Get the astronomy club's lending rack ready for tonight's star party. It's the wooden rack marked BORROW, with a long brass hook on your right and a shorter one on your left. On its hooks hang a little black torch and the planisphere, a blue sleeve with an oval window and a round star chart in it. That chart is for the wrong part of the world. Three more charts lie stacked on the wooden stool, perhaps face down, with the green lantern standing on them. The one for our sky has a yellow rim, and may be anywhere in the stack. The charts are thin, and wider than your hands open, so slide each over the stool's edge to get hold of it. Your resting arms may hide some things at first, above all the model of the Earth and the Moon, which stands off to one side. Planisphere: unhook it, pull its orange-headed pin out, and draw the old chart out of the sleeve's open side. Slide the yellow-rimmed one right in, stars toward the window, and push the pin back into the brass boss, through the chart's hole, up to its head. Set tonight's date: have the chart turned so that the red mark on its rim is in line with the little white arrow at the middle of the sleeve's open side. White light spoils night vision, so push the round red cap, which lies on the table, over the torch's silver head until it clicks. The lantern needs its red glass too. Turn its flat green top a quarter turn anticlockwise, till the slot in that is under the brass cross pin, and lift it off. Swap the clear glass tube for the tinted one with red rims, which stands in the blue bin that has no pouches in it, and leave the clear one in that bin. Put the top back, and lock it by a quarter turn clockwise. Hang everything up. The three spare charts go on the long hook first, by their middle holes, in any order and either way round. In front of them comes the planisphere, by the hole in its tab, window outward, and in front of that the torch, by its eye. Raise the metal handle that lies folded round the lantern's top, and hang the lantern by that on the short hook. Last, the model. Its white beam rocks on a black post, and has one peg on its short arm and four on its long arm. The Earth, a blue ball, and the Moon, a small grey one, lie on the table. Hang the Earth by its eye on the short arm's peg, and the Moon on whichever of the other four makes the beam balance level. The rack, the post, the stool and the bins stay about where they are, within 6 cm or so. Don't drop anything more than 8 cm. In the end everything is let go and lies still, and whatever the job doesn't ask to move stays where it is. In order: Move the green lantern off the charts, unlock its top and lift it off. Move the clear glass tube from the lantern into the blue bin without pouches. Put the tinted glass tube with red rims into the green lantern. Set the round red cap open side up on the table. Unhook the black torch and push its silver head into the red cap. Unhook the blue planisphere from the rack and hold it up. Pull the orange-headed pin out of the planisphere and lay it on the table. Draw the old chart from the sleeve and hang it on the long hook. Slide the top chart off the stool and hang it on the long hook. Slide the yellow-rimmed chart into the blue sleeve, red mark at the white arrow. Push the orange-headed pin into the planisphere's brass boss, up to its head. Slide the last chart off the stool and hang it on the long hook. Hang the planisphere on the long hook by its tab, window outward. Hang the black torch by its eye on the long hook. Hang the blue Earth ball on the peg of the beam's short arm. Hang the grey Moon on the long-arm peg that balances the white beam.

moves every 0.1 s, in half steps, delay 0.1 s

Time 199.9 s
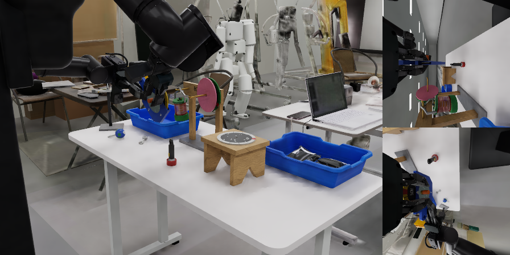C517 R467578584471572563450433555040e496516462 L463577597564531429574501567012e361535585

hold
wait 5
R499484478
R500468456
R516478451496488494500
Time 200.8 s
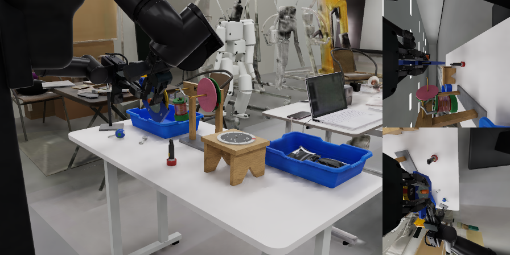C517 R466576581471572563450432554040e497515461 L463577597564531430574500567012e361535585

R532494454495476488500
R552502467495470484540
R557510473493466484540
R559512477493466482539
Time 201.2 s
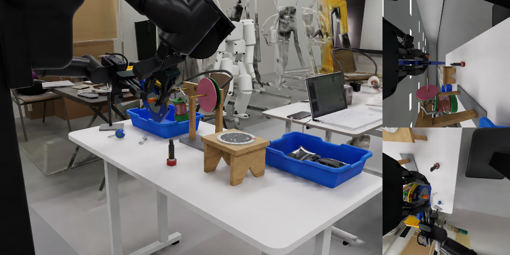C517 R471575571466577554436439546059e502509459 L463577597564531430574500567012e361535585

R559508481495466482521
R555508481495466484509
R559510483495466484500
R559510487495464484500
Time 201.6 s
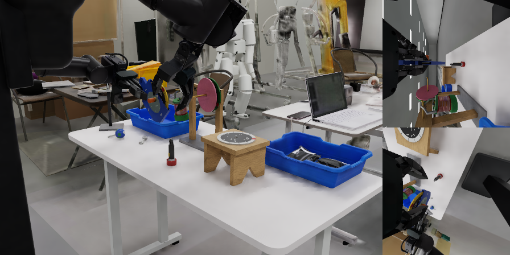C517 R482578565463583541419449530088e508504467 L463577597564531430574500567012e361535585

R559508491495464484500
R558506497495466484500
R560508497493466482500
R562510501493464482500
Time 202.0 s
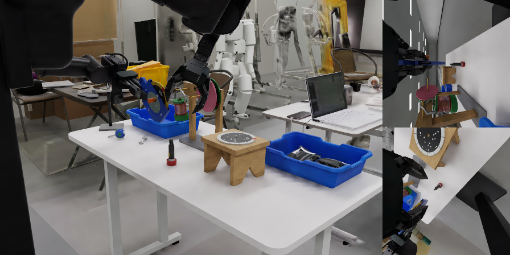C517 R494581562464589528409460510088e512498477 L463577597564531430574500567012e361535585

R564510503495464484500e525440551
R566510505495464484500e523436551
R576512502493464480500
R574510504493464480500
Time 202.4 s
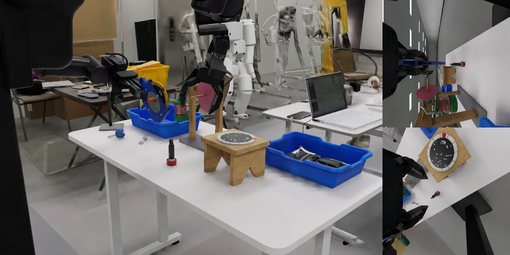C517 R507584562469594516405471487088e516489487 L463577597564531430574500567012e361535585

R570512504493464482500
R570514502491464484500
R568514501491466484500
R544508502495480488500
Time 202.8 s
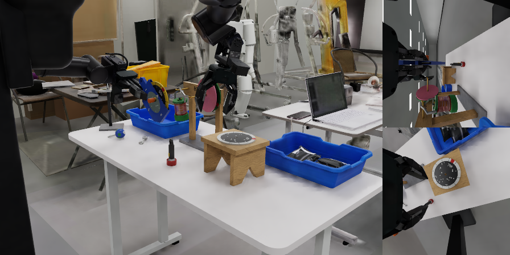C517 R521587563478597504409481464088e517483495 L463577597564531430574500567012e361535585

R536506502497482490500
R538506502497478490500
R540508500497480490500
R530506502496486494500
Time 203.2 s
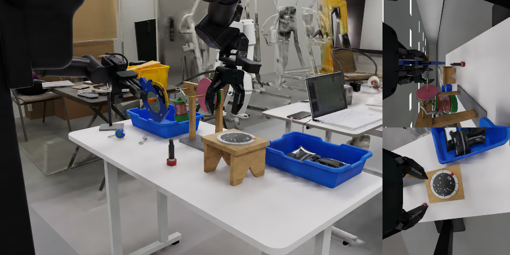C517 R529589563485599499414486451088e516481499 L463577597564531430574500567012e361535585

R524504501496490496500
R522502501498490494500
R518502501498492494500
R516502501498492496500
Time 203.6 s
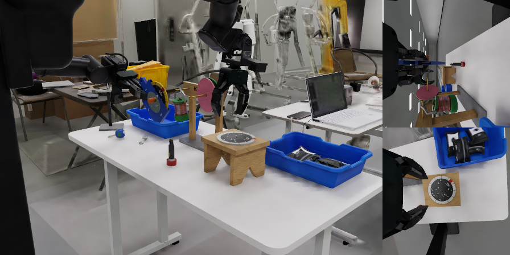C517 R534590563489599496417488445088e516481502 L463577597564531430574500567012e361535585

R516502503498492496500
R518504501498492496500
R514502501498492496500
R510500499
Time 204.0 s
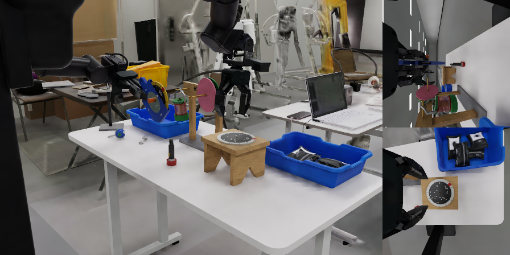C517 R537591563491599495420490441088e516481503 L463577597564531430574500567012e361535585

R504500500
hold
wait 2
R518522491
R535544480
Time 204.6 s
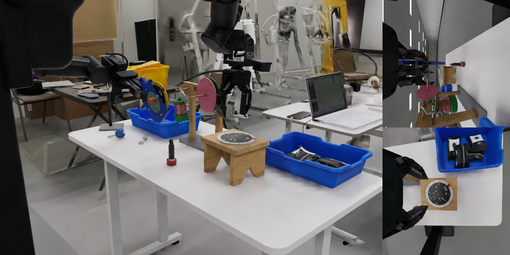C517 R538591563492600495421490439088e515481503 L463577597564531430574500567012e361535585

R525538477
R519536479
R525540485
R519546481
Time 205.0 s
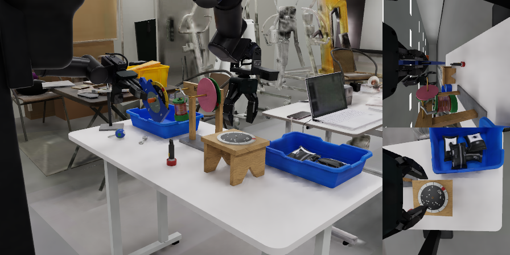C517 R544598560492600495421491439088e514485504 L463577597564531430574500567012e361535585

R505546486
R496536494
R496526496
R490512494
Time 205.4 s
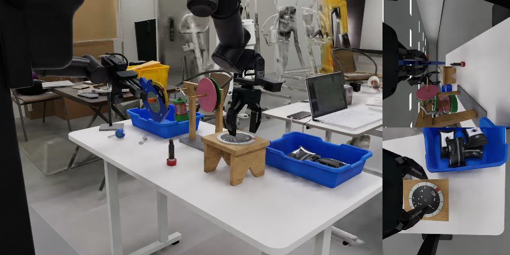C517 R545606558492600494421490440088e511490505 L463577597564531430574500567012e361535585

R483504489
R473500479
R471500475
R477500479
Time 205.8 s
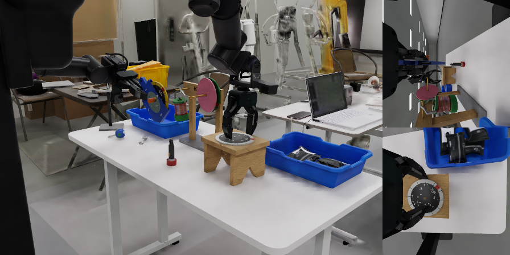C517 R541607555492600494421490439088e513490502 L463577597564531430574500567012e361535585

R481500483
R483500485
R485500485
R487500487
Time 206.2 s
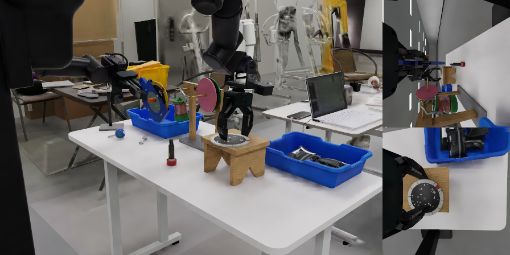C517 R538607552492600494421490439088e514488498 L463577597564531430574500567012e361535585

R489500487
R489500489
R489500489
R492500492
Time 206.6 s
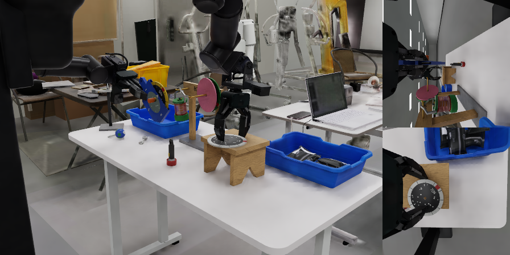C517 R535607551492600494421490439088e515488496 L463577597564531430574500567012e361535585

R496500494
hold
hold
hold
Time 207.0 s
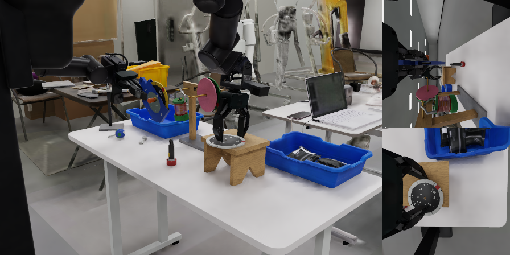C517 R534607550492600494421490439088e516487495 L463577597564531430574500567012e361535585

hold
R506492502
R512484507
R510464506
R504452502
R490446492
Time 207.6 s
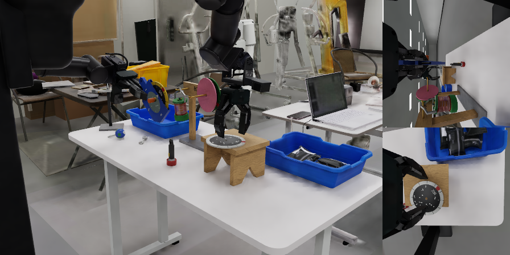C517 R535602550492599494421490440088e517485494 L463577597564531430574500567012e361535585

R479446481504500498500
R477466471515498489500
R484484463523496479500
R480498453525494477460
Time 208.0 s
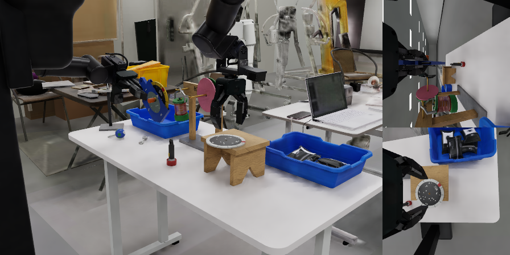C517 R532594546499600501421500439088e519479483 L463577597564531430574500567012e361535585

R480504451527494477460
R481508449527494477460
R479510445527494477465
R477512447525494477477
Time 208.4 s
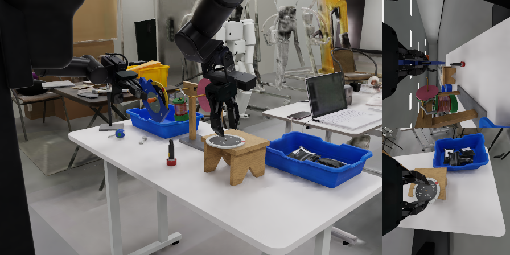C517 R531594539518596522427528438045e518480463 L463577597564531430574500567012e361535585

R477514449525496477486
R476516457525494477495
R476518457525494479500
R476518463525494479500
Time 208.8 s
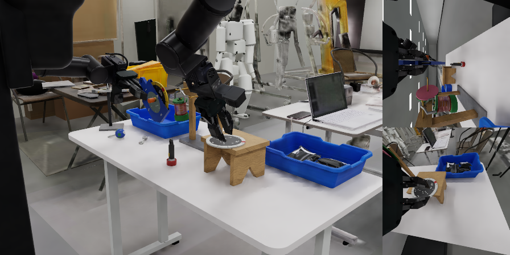C517 R529595532534584542438554443027e513481449 L463577597564531430574500567012e361535585

R478520467525496477500e489512485
R477522473525494477500e496520504
R481520483523492477500
R484518491523494477500
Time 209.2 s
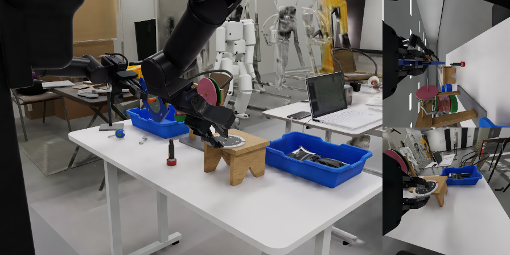C517 R526596527546566560452575455027e510485446 L463577597564531430574500567012e361535585

R478522493525494477500
R478524499525492477500
R480524503525492477500e493562552
R482522507527494475500e489566562
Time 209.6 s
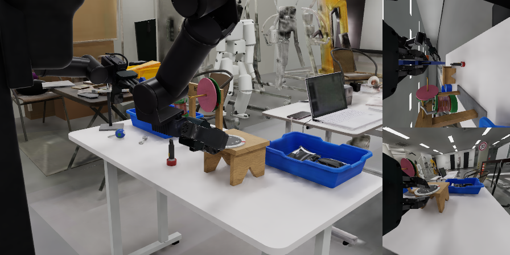C517 R524598527554543572469590470027e508495450 L463577597564531430574500567012e361535585

R481520513525492475500
R484518507513494487500
R486516503513496489500
R492508510521496481500e474550543
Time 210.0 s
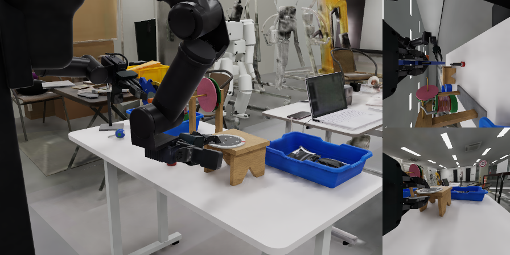C517 R522601528556524580484597483027e504506459 L463577597564531430574500567012e361535585

R488514507517496485500e476548545
R483514511517492485500
R488512507521494481500
R488512503513496489500
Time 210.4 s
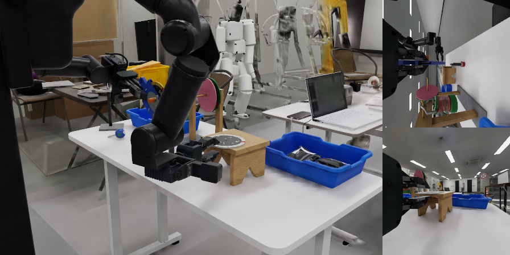C517 R522601530555504583497600497027e499514465 L463577597564531430574500567012e361535585

R490510503
hold
hold
hold
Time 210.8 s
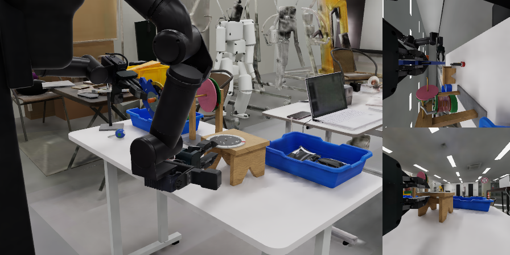C517 R520603530554500584500600500027e495519467 L463577597564531430574500567012e361535585

hold
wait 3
R505500510
R511500519
R513498523
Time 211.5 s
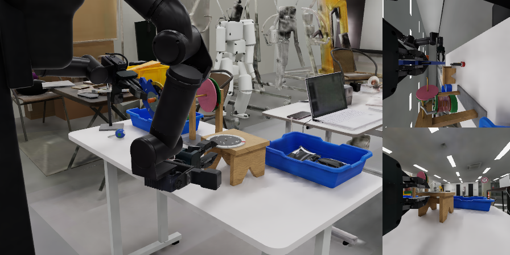C517 R521603531554500584500600500027e495519467 L463577597564531430574500567012e361535585

R511498517
R509498514
R509498512
R511498515498502500500
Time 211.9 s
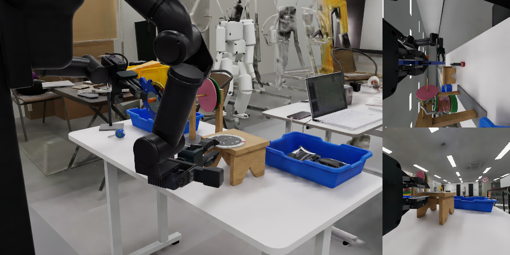C517 R522603534554500584500600500027e495519469 L463577597564531430574500567012e361535585

R509500510
R507498510
R507500510
R508498508500500500474e505498514
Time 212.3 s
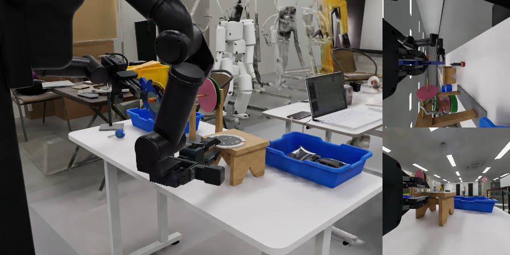C517 R523603536554501584499600499027e496518470 L463577597564531430574500567012e361535585

R506498504500500500474e505498512
R502498502500498500483
hold
hold
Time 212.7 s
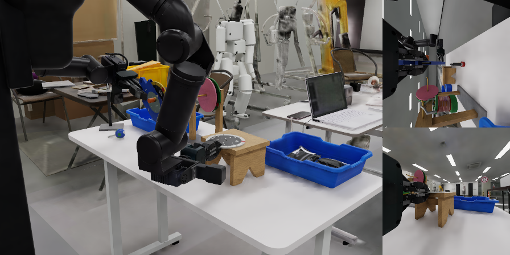C517 R524603537554501584499600500005e497518471 L463577597564531430574500567012e361535585

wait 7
R494472496 L497482488502494500490
R491442490 L493462478504488500490
R486434503495496514497 L486442465506484500490
R485442519491494528497 L482432461508480500490
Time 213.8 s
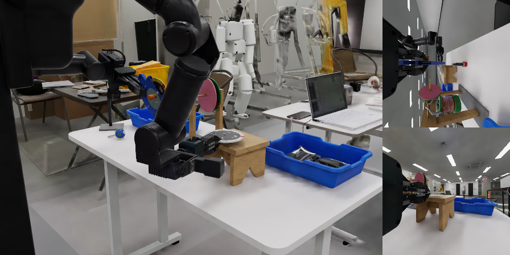C517 R522597536554504584497600498005e502512468 L463572594568533434570500572012e356535580

R486450533490492534497 L482436461506482500490
R488460537490492534497 L484448467504486500490
R486464539490490534497e544418504 L491472484504492500490
R486464539490490534497e540418508 L496490494
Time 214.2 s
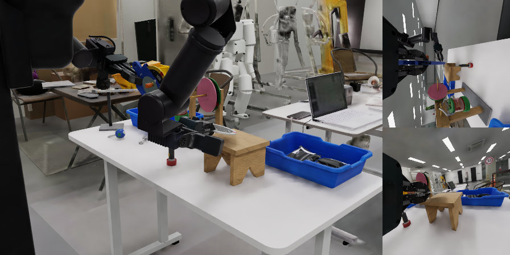C517 R518590541546524586473595488005e511496463 L460561587574535443561497579012e346534570

R488462543488490533497
R490462542488492533497
R488462539490492534497
R490464540490492534497
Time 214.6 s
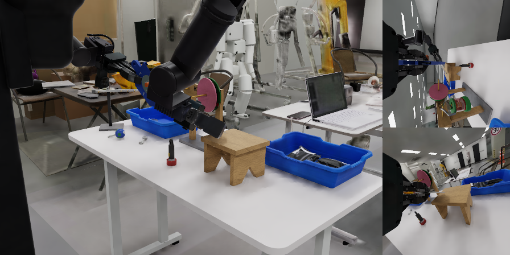C517 R513586548531543585450583476005e517482462 L460560587575536444561497579012e345534569

R490464540490492534497e508440492
R490462542490490532497e506446496
R488464541490490532497
R488464541490492532497
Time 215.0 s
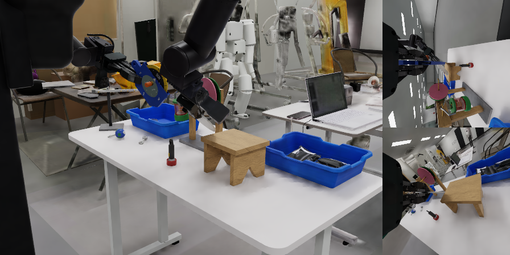C517 R509581554512557581432564464005e518471460 L460560587575536444561497579012e345534569

R488464541488490533497
R490464546490490532497
R492464546490492532497
R486468543490490534497
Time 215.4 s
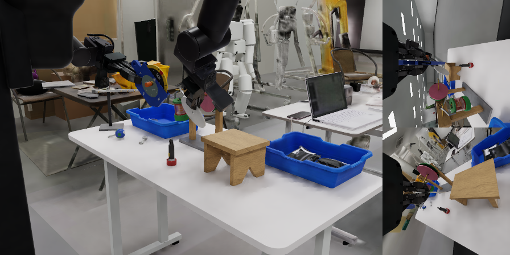C517 R505576561491565575421541455005e519465461 L460560587575536444561497579012e345534569

R486466543490490532497
R486470541488490531497
R484470543488490531497
R490474540491492528497
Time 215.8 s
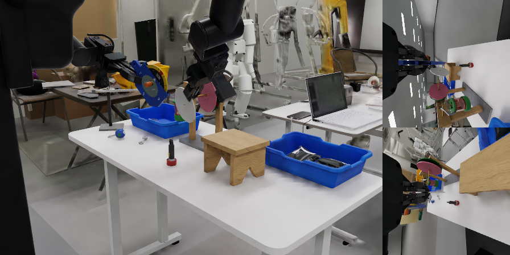C517 R501571568469567567417515447005e520463467 L460560587575536444561497579012e345534569

R491482528495492520497e503508524
R501494522498496510497
R509500520
R509500516500498502497
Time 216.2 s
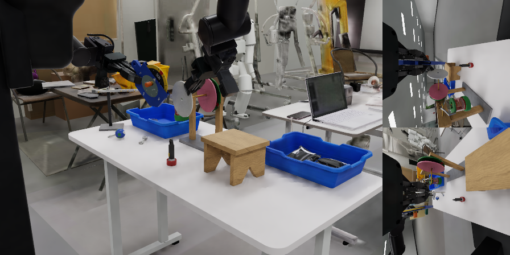C517 R500568573458565564417502444005e521464472 L460560587575536444561497579012e345534569

R505498514500498504497
R505498514
R505498514500498502497
R505498514498498504497
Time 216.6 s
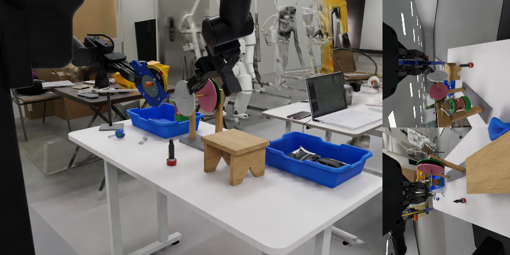C517 R502568576457565563418501443005e521464475 L460560587575536444561497579012e345534569

R503500512
R500500506
hold
hold
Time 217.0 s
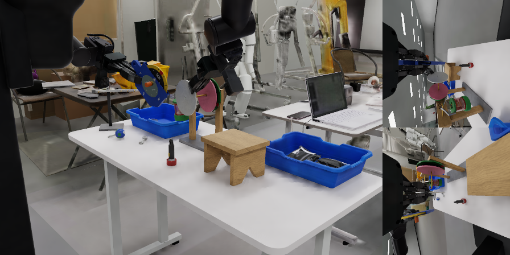C517 R503568577456564562418499443005e521465477 L460560587575536444561497579012e345534569

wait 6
R508500506
R515498513502498498497
R523498517
R521502517
R521504517
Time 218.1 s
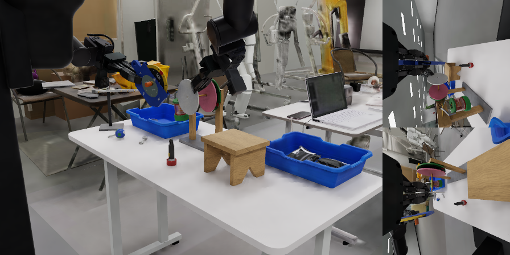C517 R506568579455564562419500442005e521466479 L460560587575536444561497579012e345534569

R519506517
R521504519
R523502519500502500497
R529500525500506500497
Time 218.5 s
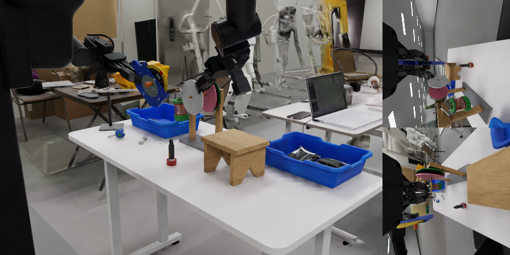C517 R510568582455564562419500442005e521467482 L460560587575536444561497579012e345534569

R531500528500510500497
R529500523500508500497
R517500513
R515502511500504498497
